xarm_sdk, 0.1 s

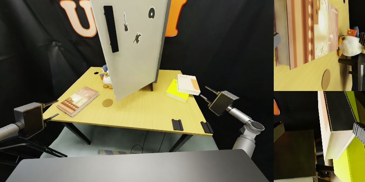R 633 -547 95, 95 29 -6, -7 4 -100, 80. L 512 515 110, 88 -11 -45, 42 -25 87, 92. Base. Head -2 42. Camera 142 -3 578, 74 -2 -67, -4 -100 -1
right.set_servo_cartesian([632.9, -546.6, 95.1, -93.4, 3.5, -73.1])
right.set_gripper_position(744)
left.set_servo_cartesian([512.4, 515.0, 110.1, 117.4, -9.9, 77.6])
left.set_gripper_position(850)
base.move(0.0, 0.0, 0.0)
head.move(-1.9, 41.9)

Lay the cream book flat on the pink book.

right.set_servo_cartesian([632.8, -546.8, 89.6, -92.9, 2.9, -72.5])
right.set_gripper_position(736)
left.set_servo_cartesian([512.4, 514.9, 110.3, 117.3, -9.9, 77.6])
